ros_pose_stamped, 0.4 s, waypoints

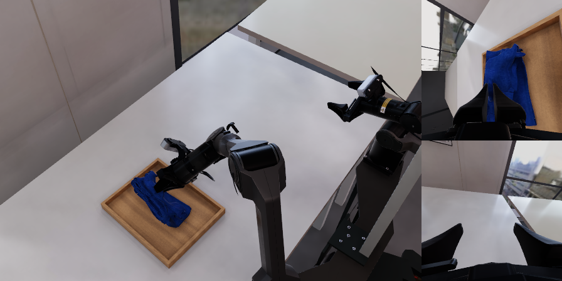R 176 -314 162, 95 -10 -29, -7 -99 12, 99. L 410 231 77, 44 66 -61, -5 -65 -75, 9. Camera -105 644 1018, 42 -51 -75, -78 -63 0
right_pose: {position: {x: 0.1763, y: -0.3141, z: 0.1621}, orientation: {x: 0.803, y: 0.009, z: 0.592, w: 0.071}}
right_gripper: {position: 0.0986}
left_pose: {position: {x: 0.4095, y: 0.2308, z: 0.0770}, orientation: {x: -0.888, y: 0.119, z: -0.196, w: 0.399}}
left_gripper: {position: 0.0092}

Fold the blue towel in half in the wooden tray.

left_pose: {position: {x: 0.4086, y: 0.2447, z: 0.0740}, orientation: {x: -0.884, y: 0.101, z: -0.194, w: 0.413}}
left_gripper: {position: 0.0000}
